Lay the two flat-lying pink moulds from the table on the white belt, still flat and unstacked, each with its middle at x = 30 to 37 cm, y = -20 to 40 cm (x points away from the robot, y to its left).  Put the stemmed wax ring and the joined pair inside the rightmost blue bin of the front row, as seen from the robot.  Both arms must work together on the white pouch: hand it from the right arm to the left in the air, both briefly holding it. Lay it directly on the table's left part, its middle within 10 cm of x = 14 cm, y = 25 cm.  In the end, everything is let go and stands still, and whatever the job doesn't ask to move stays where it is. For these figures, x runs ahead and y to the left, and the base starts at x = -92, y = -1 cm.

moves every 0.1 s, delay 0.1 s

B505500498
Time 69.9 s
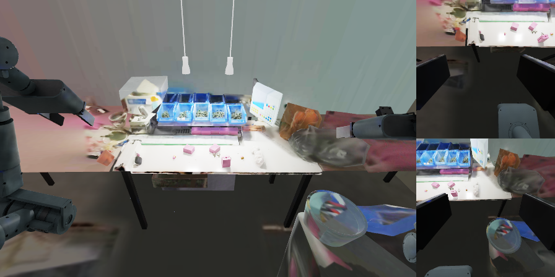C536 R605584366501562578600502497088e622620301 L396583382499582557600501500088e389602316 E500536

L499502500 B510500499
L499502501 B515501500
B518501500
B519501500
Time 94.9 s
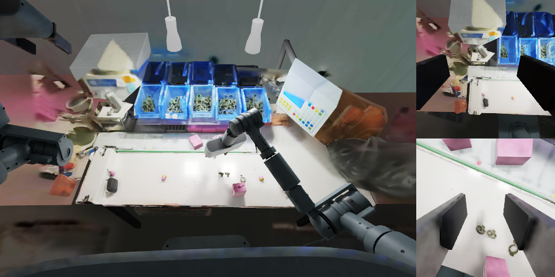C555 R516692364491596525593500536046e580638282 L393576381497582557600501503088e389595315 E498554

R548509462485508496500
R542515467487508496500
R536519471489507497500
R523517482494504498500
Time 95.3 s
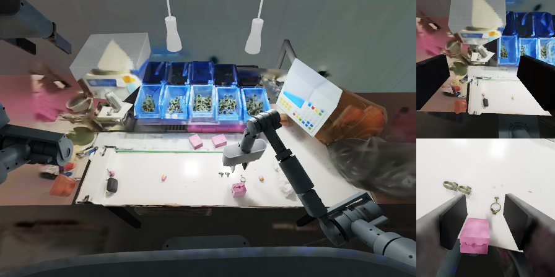C555 R535696349499600505597500525046e586641279 L393576381497582557600501503088e389595315 E498554

R512515491497502499500
R505508495
R501502499
hold
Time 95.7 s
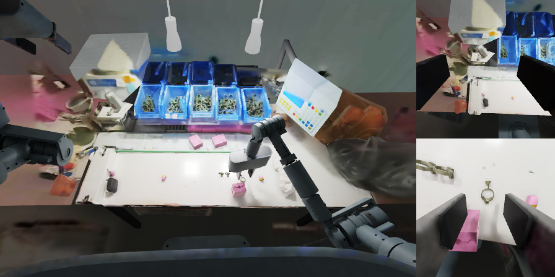C555 R540700345500600500598500522046e589643276 L393576381497582557600501503088e389595315 E498554

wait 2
R502508501501501500500
R503517501501502500500
R502522500
R501523501499502500500
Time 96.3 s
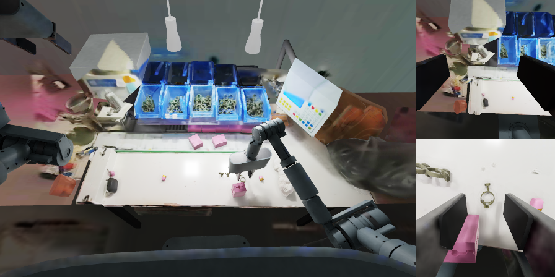C555 R540705345500600500598500520046e589643275 L393576381497582557600501503088e389595315 E498554

R501518500
R500512500
R500507500
R500504500
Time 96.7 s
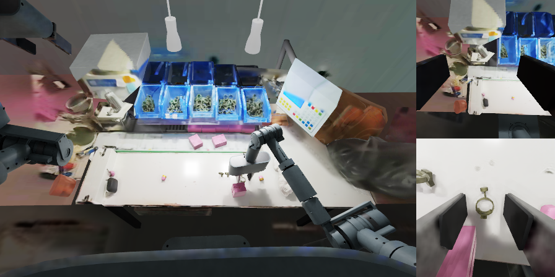C555 R541712346500600500598500519046e589644274 L393576381497582557600501503088e389595315 E498554

R500502500
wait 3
R500501500
R500502500
R500502500
R500500500
hold
hold
R500499499
R501498499
hold
R500499500500500500467
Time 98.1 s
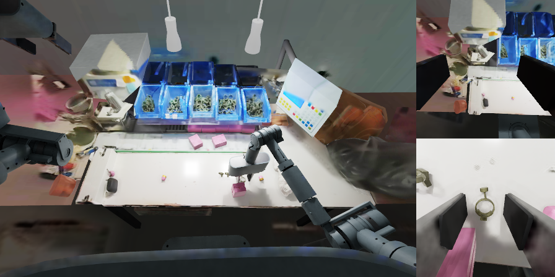C555 R541713346500600500598500518046e589644274 L393576381497582557600501503088e389595315 E498554

R500499500500500500467
R500500500500500500484
R500500500500500500492
R500500500500500500492
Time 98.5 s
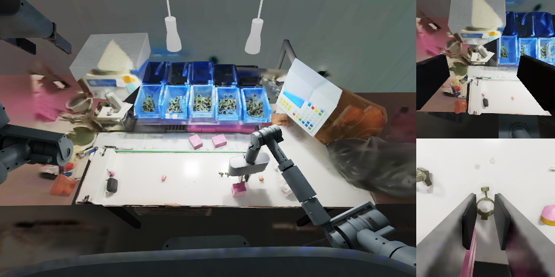C555 R541713345500600500598500519021e589644274 L393576381497582557600501503088e389595315 E498554

R500500500500500500492
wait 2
R501492502
R501485504501500500490
R504471517504501501490
R507459526507502501490
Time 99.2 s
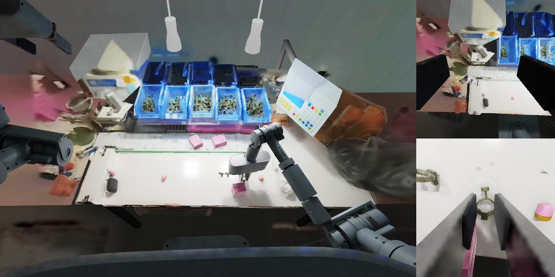C555 R541708347500600501598500519021e590643275 L393576381497582557600501503088e389595315 E498554

R510454537509503501490
R510453543510503502490
R511453546511503502490
R511455547511504502490
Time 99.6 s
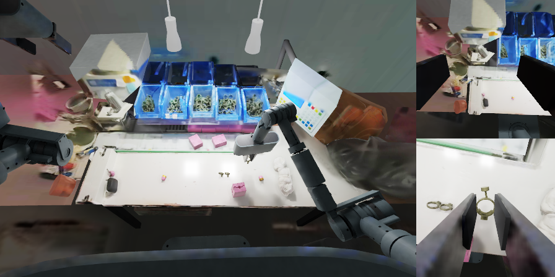C555 R545689363497599514599500515021e592639283 L393576381497582557600501503088e389595315 E498554

R511457549511504501490
R511458551511503501490
R510461553511503501490
R511464554511504501490
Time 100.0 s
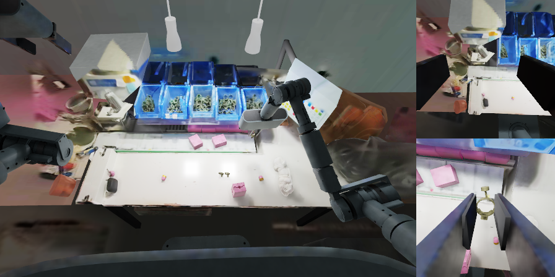C555 R549670385496595531600501510021e593632293 L393576381497582557600501503088e389595315 E498554

R511470556511503501490
R511476559510503500490
R511490552509503500490
R510501545509502500490e494493507
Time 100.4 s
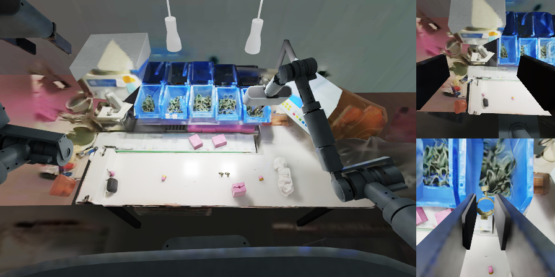C555 R554659410497588547600501504021e593625302 L393576381497582557600501503088e389595315 E498554

R510517534506501500490e493499500
R508529527505501501490
R505529518
R503526510
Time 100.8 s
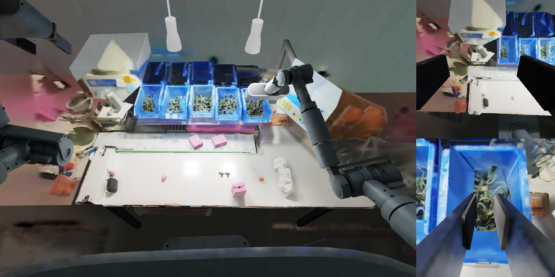C555 R558666425498583555600501502021e592623303 L393576381497582557600501503088e389595315 E498554

R502518507
R501511504
R500505501500500499514
R500501500500500499512e493502497
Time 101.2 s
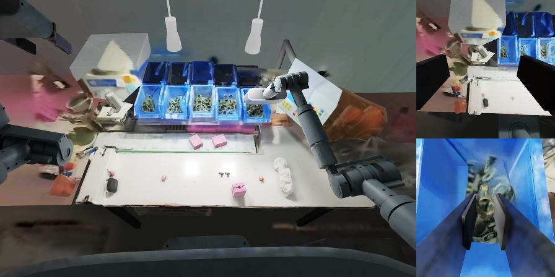C555 R559673428498583555600501502025e591623304 L393576381497582557600501503088e389595315 E498554

Re493502497
hold
hold
hold
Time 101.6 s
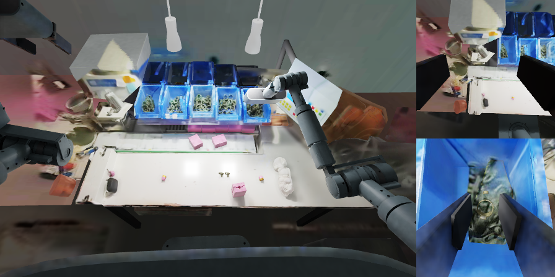C555 R559673428499583555600500502033e589623303 L393576381497582557600501503088e389595315 E498554

R500493496
R500486492
R501475484
R502466476
R504471468499500501540
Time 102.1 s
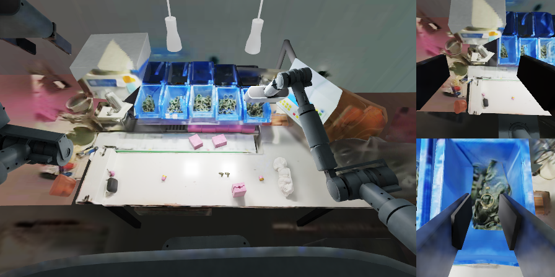C555 R558665422499584555600500503033e590626301 L393576381497582557600501503088e389595315 E498554

R506478461498500501540
R512493451497499500538
R516504444496499500517e512525467
R520514441496499500500e514526461
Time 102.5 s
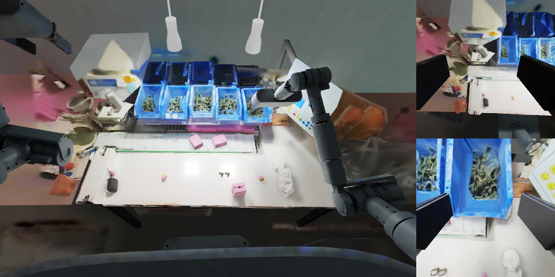C555 R562658403498586551600501503086e596633292 L393576381497582557600501503088e389595315 E498554

R520521441496499500500
R522526443496499500500
R522529444497499500500
R523531444497500499500
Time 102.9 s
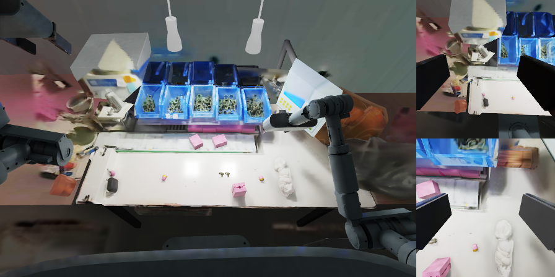C555 R571667378497588547600501505088e604643273 L393576381497582557600501503088e389595315 E498554

R522533444497500499500
R522534445
R522536445498500500500
R520537450
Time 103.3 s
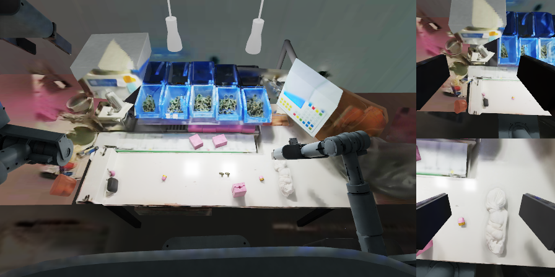C555 R581681355497590544600500506088e614649249 L393576381497582557600501503088e389595315 E498554

R518536456498500500500
R512528470
R507520484
R503509494
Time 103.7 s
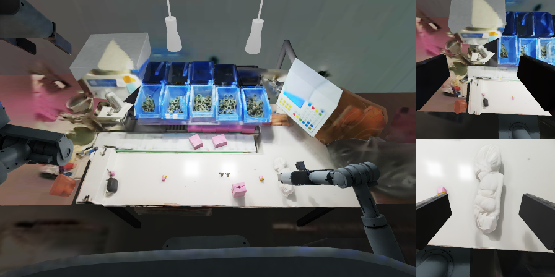C555 R587693340497590543600500506088e621648230 L393576381497582557600501503088e389595315 E498554

R501502498
hold
hold
R500510502
R500520504499500500500
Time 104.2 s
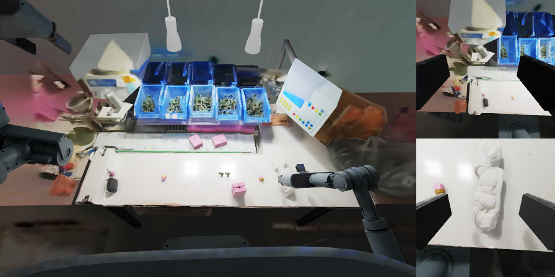C555 R587695339497590543600501506088e622648228 L393576381497582557600501503088e389595315 E498554

R500529505
R500533507
R499526505
R499517503
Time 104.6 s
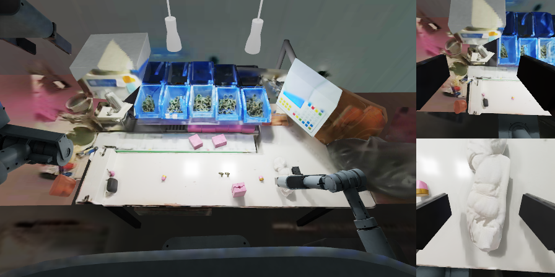C555 R588707341497591541600501505088e621648228 L393576381497582557600501503088e389595315 E498554

R500508502499500499460
R500501500499500499460
R499499501500500500460
R500500500500500500460
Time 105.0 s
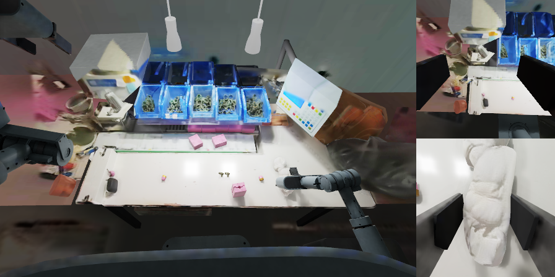C555 R587710342498591541600500505045e620649229 L393576381497582557600501503088e389595315 E498554

R500500500500500500462
R500500500500500500463
R500500500500500500463
R500500500500500500463
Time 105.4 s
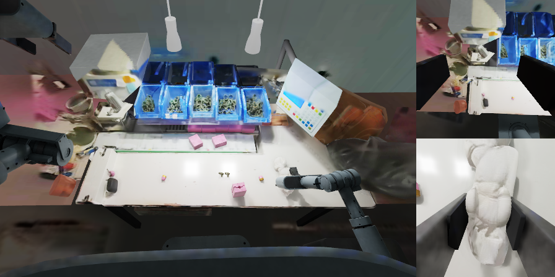C555 R587710343498591541600500505037e620649229 L393576381497582557600501503088e389596315 E498554

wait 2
R499491500 L506505499501503500500
R499483501500499500490 L512510498502505500500
R492468506501493500490 L525523495504511500500
R486455510501487500490 L538533493506516499500
R478452517501480500490 L546542492506520498500
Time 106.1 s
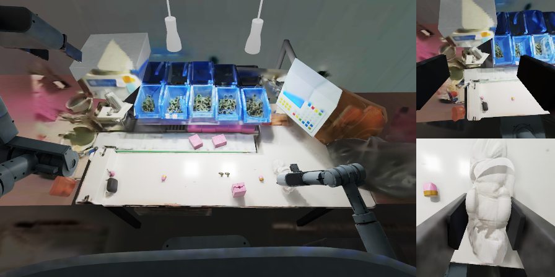C555 R585700343495592540599500513037e621648234 L401582380504579561600501491088e392604310 E498554

R471454522501473500490 L550547491507524498500
R470460523501473500490 L551550489508525497500
R470467521501474500490 L551550488508524496500e620538453
R462468519501471500490 L556549487507523492500e610523452
